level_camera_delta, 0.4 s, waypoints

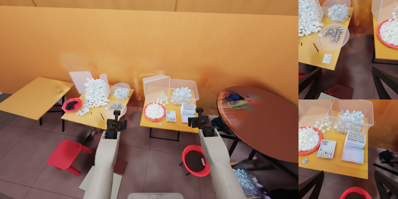R 345 720 442, 7 61 79, 99 -13 1, 89. L -228 745 432, -7 63 77, 99 13 -1, 89. Base. Camera 1015, 0 76 66, 100 0 0

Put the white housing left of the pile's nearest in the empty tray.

R500500500500500500499 L500500500 B520496510
